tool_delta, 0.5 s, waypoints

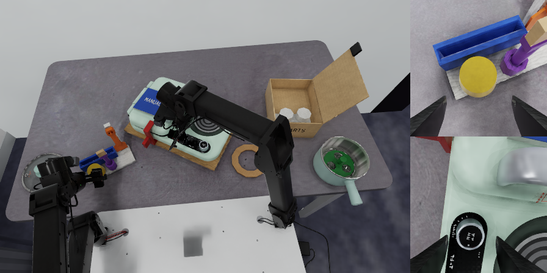R -90 721 435, -19 97 16, 33 -9 94, 47. L -403 772 293, -8 82 57, 99 0 14, 65. Camera 865, -1 87 50, 100 1 0

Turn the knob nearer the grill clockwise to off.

R492496527501500500501 L500500500500500500501
